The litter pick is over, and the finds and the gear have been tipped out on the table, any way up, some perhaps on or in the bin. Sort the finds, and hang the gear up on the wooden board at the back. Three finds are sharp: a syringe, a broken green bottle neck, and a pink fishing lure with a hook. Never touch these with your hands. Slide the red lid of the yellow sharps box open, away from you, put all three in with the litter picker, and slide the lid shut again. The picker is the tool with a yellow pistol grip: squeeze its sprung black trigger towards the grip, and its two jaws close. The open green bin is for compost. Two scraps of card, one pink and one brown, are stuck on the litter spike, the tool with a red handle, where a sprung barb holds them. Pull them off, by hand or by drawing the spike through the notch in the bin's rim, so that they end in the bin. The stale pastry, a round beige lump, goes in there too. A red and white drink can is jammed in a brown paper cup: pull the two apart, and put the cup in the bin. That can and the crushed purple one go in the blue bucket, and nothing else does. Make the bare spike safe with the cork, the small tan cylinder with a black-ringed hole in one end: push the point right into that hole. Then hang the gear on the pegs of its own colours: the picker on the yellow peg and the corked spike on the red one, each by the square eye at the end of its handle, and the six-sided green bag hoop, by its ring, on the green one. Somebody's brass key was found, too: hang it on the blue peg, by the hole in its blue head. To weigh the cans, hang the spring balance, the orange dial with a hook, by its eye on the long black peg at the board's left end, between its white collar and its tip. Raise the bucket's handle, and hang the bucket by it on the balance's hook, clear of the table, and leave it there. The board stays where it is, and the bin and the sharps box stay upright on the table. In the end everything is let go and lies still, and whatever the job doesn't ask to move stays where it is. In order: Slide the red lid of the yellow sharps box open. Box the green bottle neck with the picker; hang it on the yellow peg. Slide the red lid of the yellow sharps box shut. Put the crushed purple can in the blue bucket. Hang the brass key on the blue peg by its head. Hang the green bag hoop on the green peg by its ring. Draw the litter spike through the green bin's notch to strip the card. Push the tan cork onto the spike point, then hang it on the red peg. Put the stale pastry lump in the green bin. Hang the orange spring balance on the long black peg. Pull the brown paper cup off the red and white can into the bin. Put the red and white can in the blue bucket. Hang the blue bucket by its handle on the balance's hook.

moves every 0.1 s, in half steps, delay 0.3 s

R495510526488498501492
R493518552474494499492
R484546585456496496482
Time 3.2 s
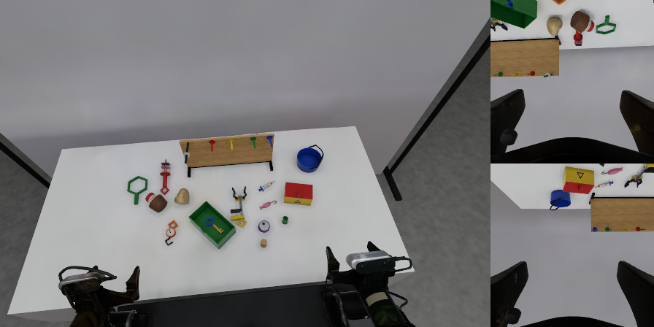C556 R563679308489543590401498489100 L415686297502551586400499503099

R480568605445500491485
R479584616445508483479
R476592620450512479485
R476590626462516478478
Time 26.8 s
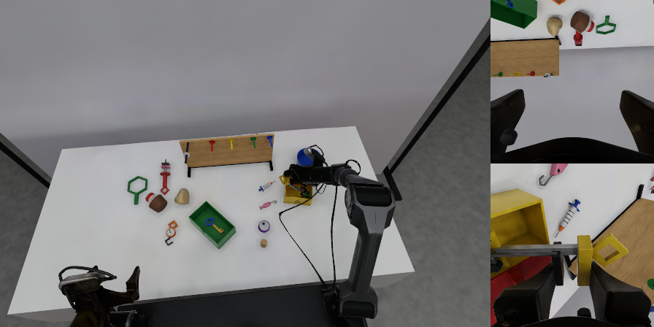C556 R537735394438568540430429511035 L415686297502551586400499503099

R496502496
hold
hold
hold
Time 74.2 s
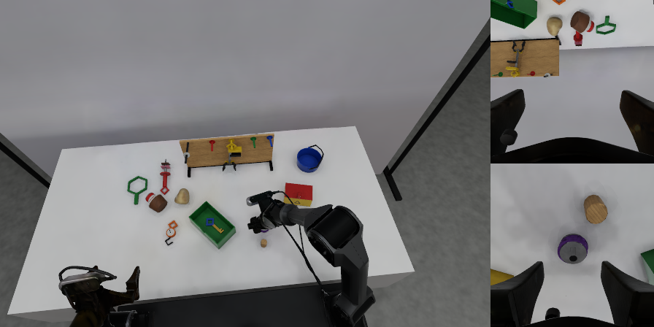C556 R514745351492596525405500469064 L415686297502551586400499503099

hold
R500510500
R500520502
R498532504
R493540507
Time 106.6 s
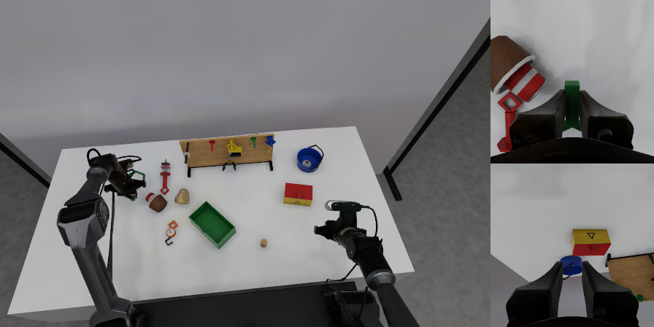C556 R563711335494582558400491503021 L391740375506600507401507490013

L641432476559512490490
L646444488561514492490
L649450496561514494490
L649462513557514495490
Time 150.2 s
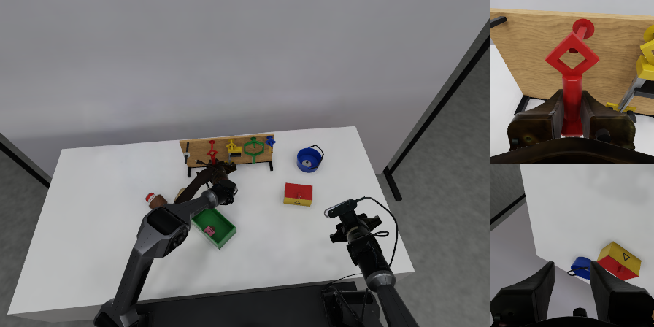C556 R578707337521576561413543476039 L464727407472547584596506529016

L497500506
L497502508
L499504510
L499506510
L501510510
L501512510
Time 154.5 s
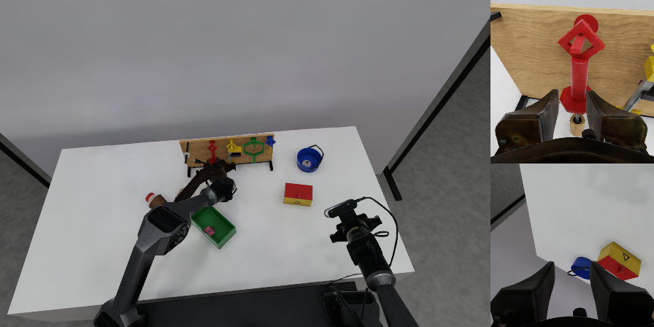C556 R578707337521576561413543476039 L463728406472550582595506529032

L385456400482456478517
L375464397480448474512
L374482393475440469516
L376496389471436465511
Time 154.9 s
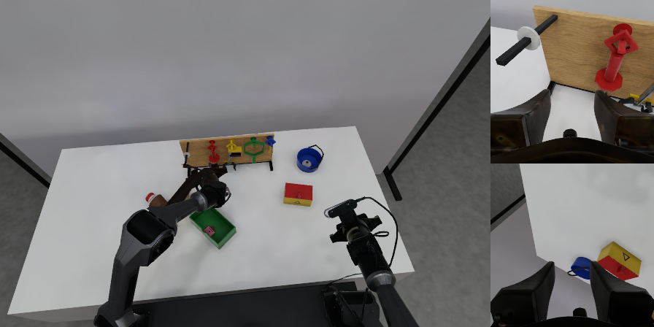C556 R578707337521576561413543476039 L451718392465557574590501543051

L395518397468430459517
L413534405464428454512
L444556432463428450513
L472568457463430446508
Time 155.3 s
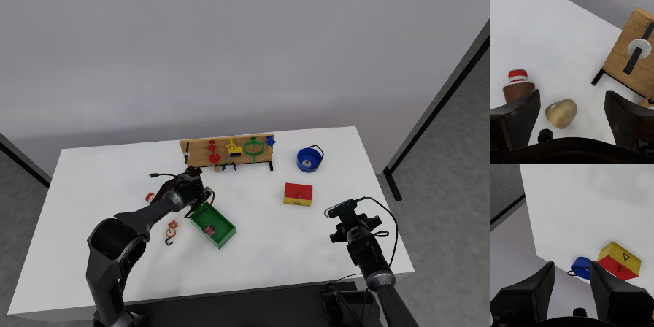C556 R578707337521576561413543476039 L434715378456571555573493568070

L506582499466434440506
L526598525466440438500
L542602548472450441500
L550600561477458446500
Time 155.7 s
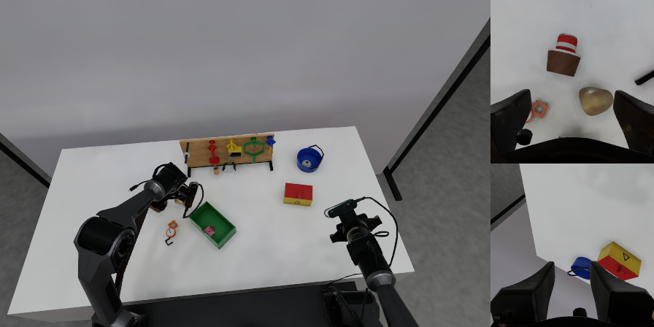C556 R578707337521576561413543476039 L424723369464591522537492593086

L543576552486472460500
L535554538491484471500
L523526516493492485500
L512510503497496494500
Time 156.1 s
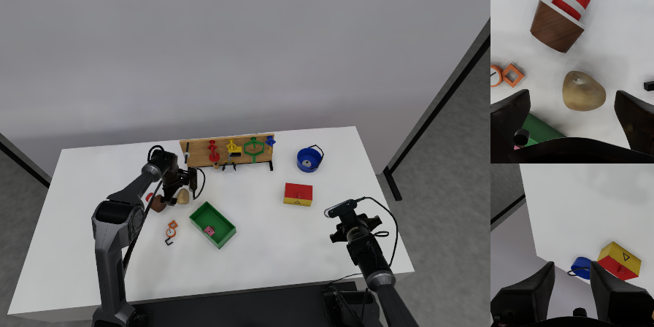C556 R578707337521576561413543476039 L430741380493600501504499600088

L506504497
L505502494
L505502494
L505502494
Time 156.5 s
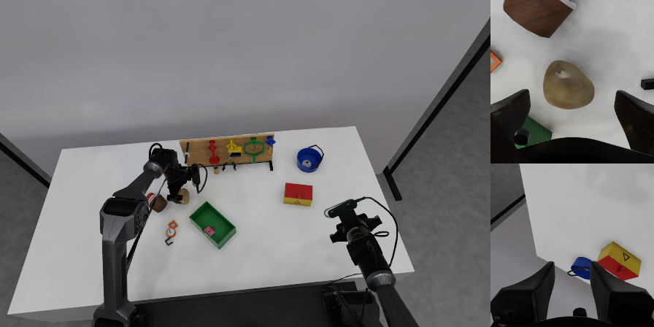C556 R578707337521576561413543476039 L432744382499600500502500600088

L505502494
L505502494
L502502496
L502502498
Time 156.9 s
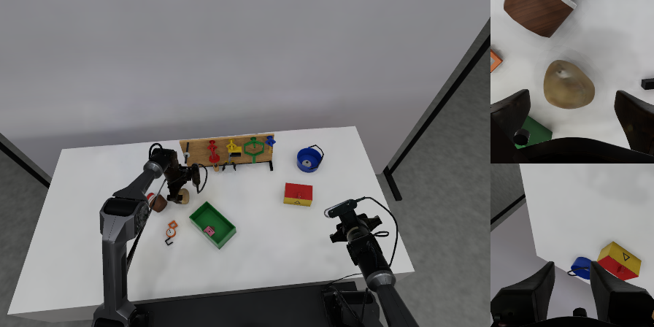C556 R578707337521576561413543476039 L432744382499600499501501600088

hold
hold
hold
hold
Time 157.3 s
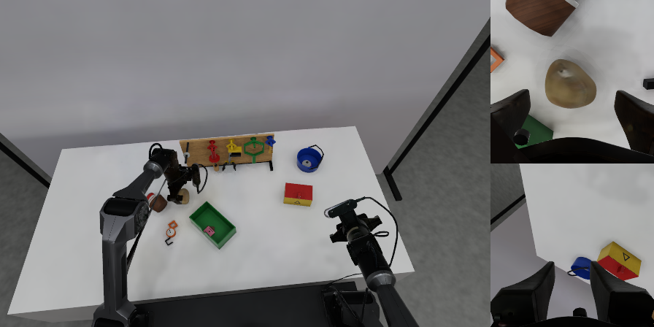C556 R578707337521576561413543476039 L432745382499600499501501600088

L502510500
L502520500
L502534500
L502544500
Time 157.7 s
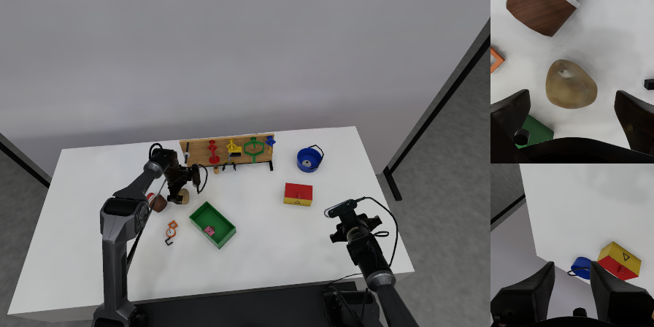C556 R578707337521576561413543476039 L432745382499600498501502600088

L502548500
L502548498
L502536500
L502526500
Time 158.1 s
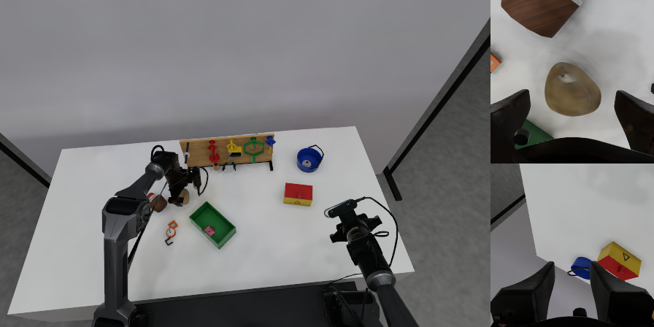C556 R578707337521576561413543476039 L432750381499600497501503600088

L502514500
L500508500
L500506500
L500506500
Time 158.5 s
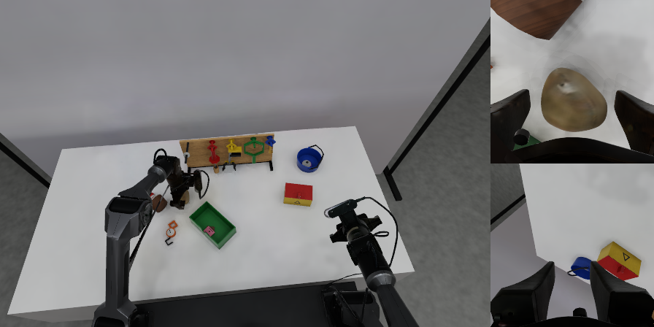C556 R578707337521576561413543476039 L433755381499600497501503600088

L500506500
L500506500
L500504500
L500504498
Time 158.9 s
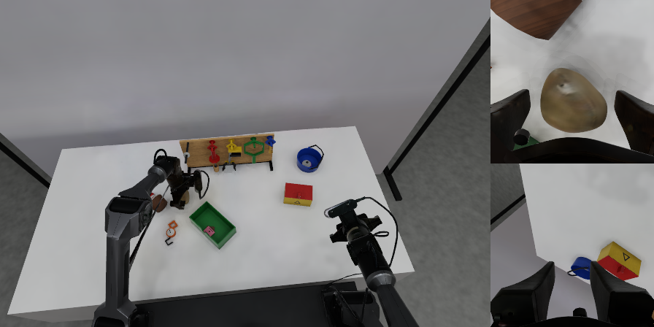C556 R578707337521576561413543476039 L433755381499600498501502600088

hold
hold
hold
hold
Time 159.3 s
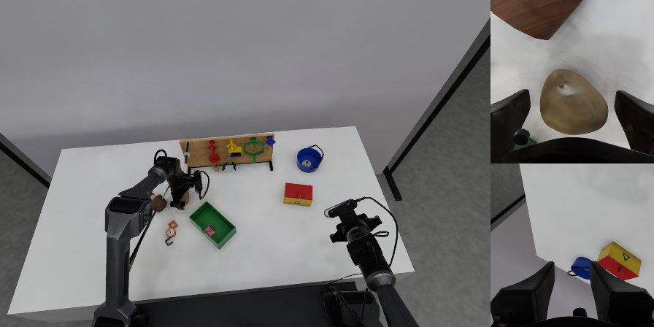C556 R578707337521576561413543476039 L433756381499600498501502600088

hold
hold
hold
hold
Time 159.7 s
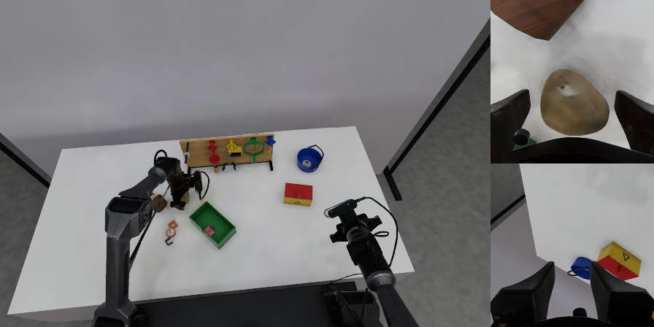C556 R578707337521576561413543476039 L433756381499600498501502600088

hold
L500498500500500500460
L500498500498500500460
L500484502500500500469
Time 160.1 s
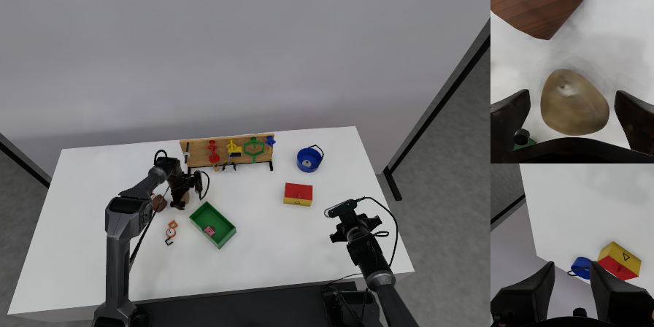C556 R578707337521576561413543476039 L433756381499600498501502600088

L500470502500500500488
L502450502500500498492
L502430502500500498492
L501432506502500498492
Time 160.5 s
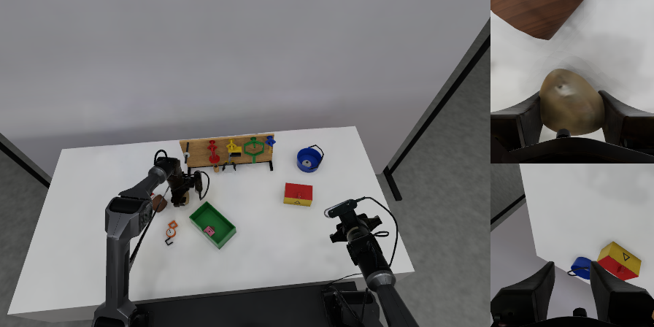C556 R578707337521576561413543476039 L433755381499600498501502600051

L501444506
L502464502
L502478502
L502484502
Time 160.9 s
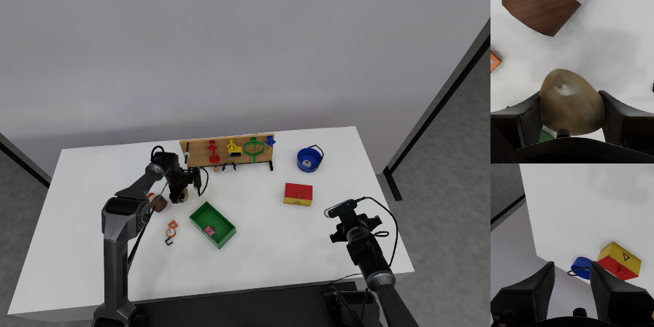C556 R578707337521576561413543476039 L433748381500600498501502600051

L502486502
L502486504
L502486504
L502488504
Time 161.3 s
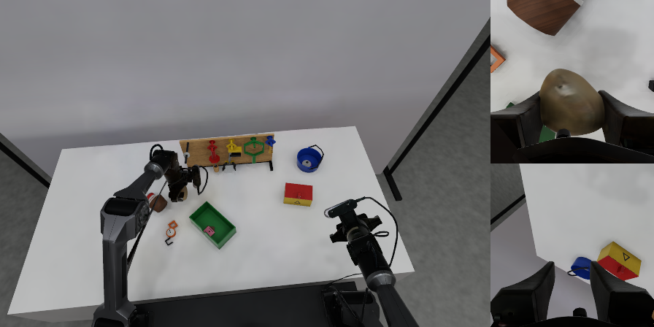C556 R578707337521576561413543476039 L433746381500600498501502600051

L500490502
L500496500
hold
hold
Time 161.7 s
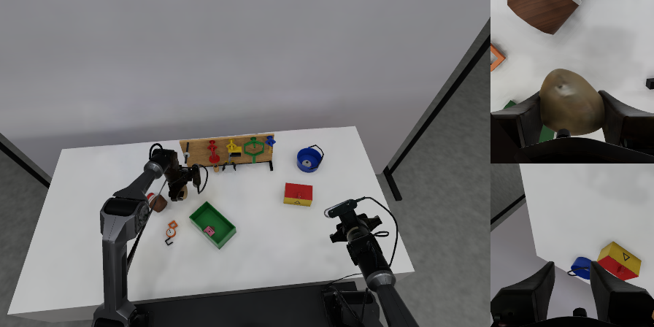C556 R578707337521576561413543476039 L433745381500600498501502600051

hold
L513490487500484500490
L528480477500468500490
L548472456500442500490
L562468442500422500490
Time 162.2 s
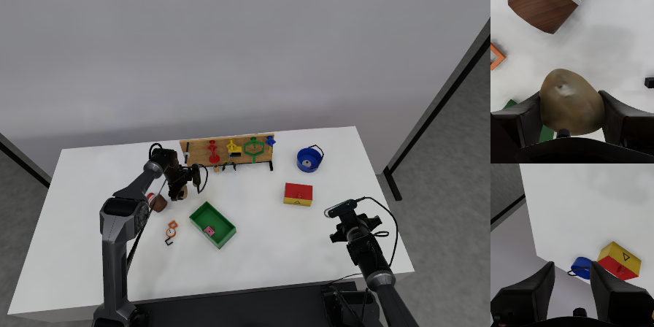C556 R578707337521576561413543476039 L433744381500600499500501600051

L571472433500410498490
L573476433502404498490
L571484435504402498490
L571492435504402498490
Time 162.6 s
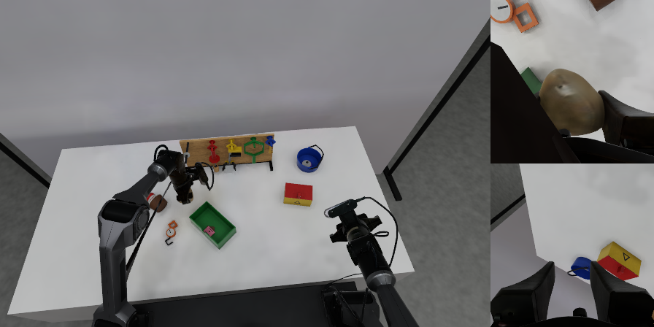C556 R578707337521576561413543476039 L443737372501600497463503593051

L571500435502402498490
L571508435502402498490
L568516436502406498490
L566520440502410498490
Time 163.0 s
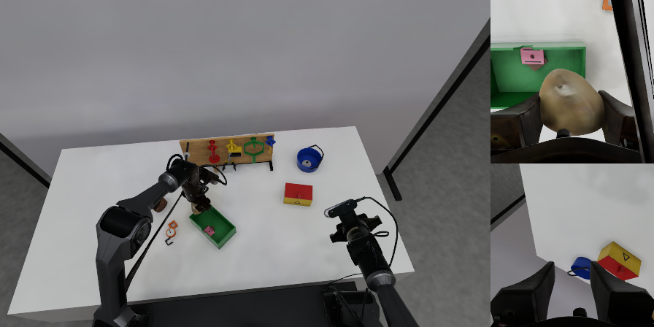C556 R578707337521576561413543476039 L454734362502600498424503565051

L549520455502430500490
L533518469502448500490
L513514487504472500490
L502510498504486500490
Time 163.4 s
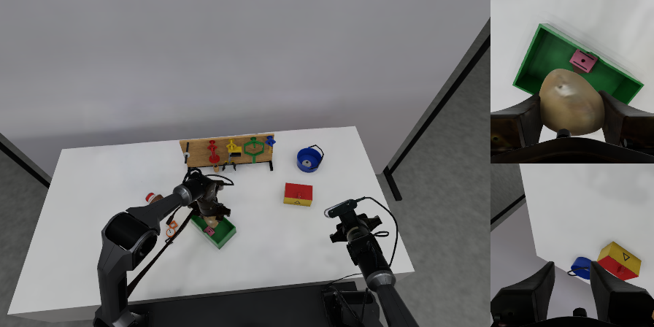C556 R578707337521576561413543476039 L468736349502600499401502513051

L495506506504496502490
L493506505
L493506505
L495506506
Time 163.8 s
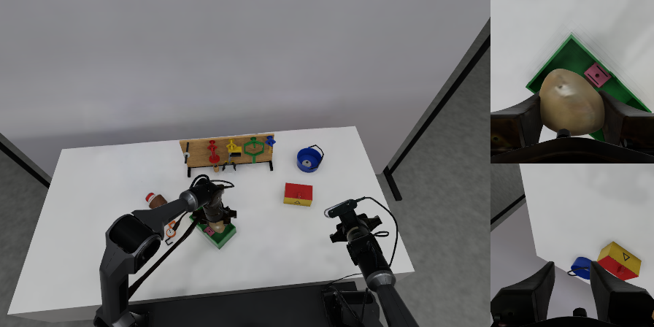C556 R578707337521576561413543476039 L470737347502600499400502501051

L496506504
L498504502
hold
hold
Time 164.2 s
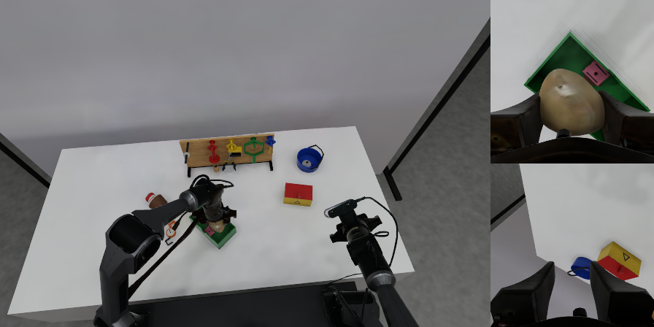C556 R578707337521576561413543476039 L469737347501600500400501501051

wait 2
L500516498
L498530500
L498548500
L498562500
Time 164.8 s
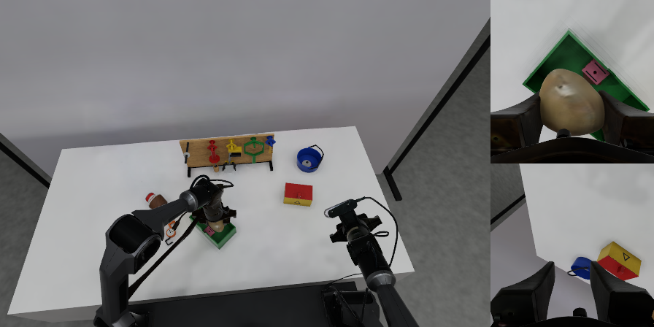C556 R578707337521576561413543476039 L469737347501600501400501501051

L498564502
L498564502
L498550502
L498538502
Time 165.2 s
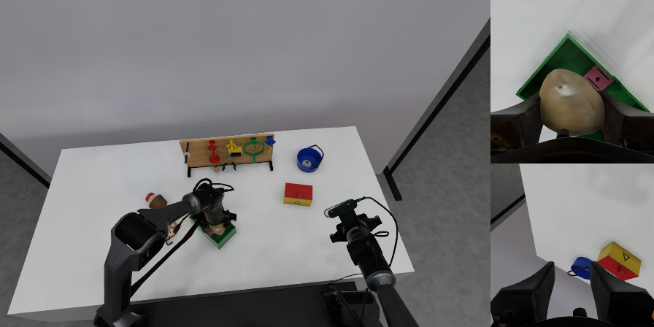C556 R578707337521576561413543477039 L469746347501600501400501502051

L498520504
L498510504
L496504502
L496504502
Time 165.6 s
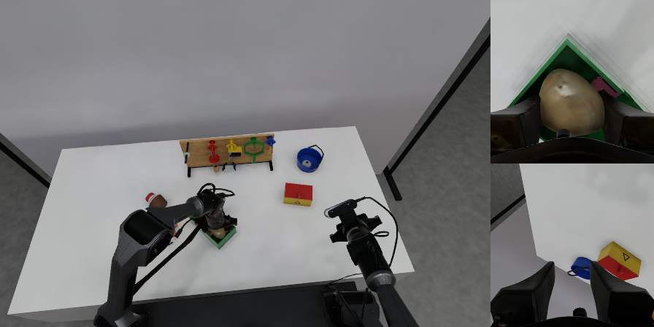C556 R578707337521576561413543477039 L469753347501600501400501502051

L496504502
L496504502
L496502502
L496502502
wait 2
L500500500500500500518
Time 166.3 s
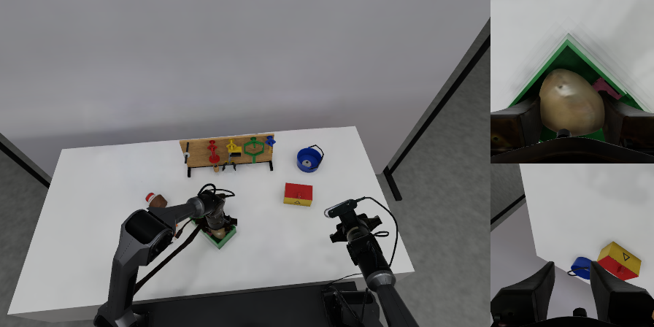C556 R578707337521576561413543477039 L469753347501600501400501502051

L500500500500500500518
L500500500500500500511
hold
hold
hold
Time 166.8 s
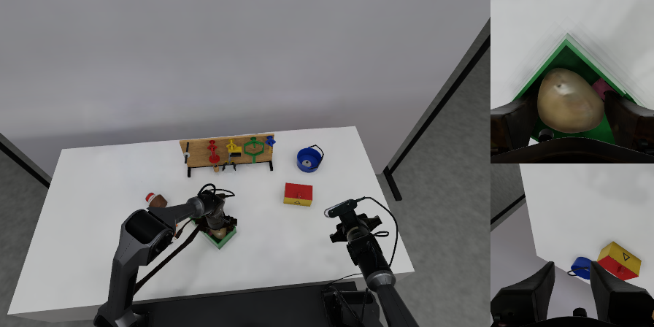C556 R578707337521576561413543477039 L469753347501600501400501502067

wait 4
L500486500
L500474502
L496452502
L494432503
L467426505502504498500
L443430505504506496500
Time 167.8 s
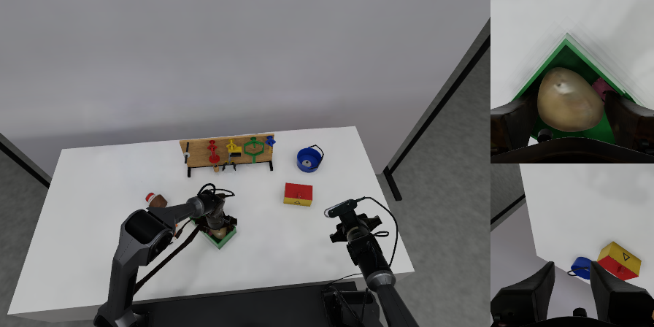C556 R578707337521576561413543477039 L469752347501600500400501502067

L401452500504510496492
L374474496502510498492
L360502494500510500492
L361518501500510500495
